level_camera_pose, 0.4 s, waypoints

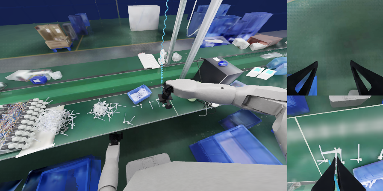R 170 641 403, 0 100 0, -99 0 -13, 3. L -301 1030 236, -21 76 61, 98 17 13, 89. Base. Head -12 53. Camera 710, 0 80 60, 100 0 0
R543660351500600500401500487003 L425757309479576561598517513089 B500500500 E500500

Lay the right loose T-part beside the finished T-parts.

R569663362500600500401500512000
